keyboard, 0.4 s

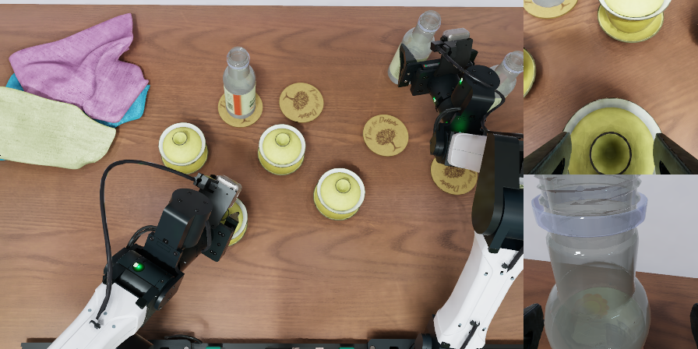R 334 793 552, -17 18 97, 98 -1 17, 90. L -58 802 224, 36 72 60, 86 0 -51, 52. Camera 913, 2 94 34, 100 -2 0

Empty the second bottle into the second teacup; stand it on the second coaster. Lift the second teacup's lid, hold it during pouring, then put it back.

R> a2 f3 w14 L> a1 f7 k2 j1
